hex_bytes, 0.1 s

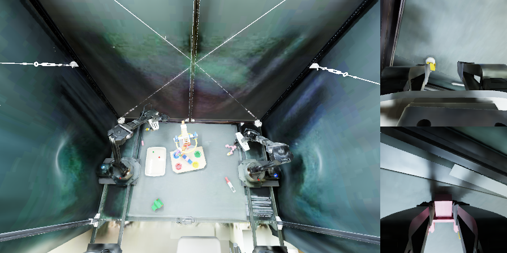R 391 1225 420, -27 96 -11, 37 0 -93, 19. L -294 1184 562, -26 96 -12, 41 0 -91, 38. Camera 1240, 2 90 44, 100 -2 0

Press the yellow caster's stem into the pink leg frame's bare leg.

800800800800800800FFF7EE7CF82C7FD80F81773A
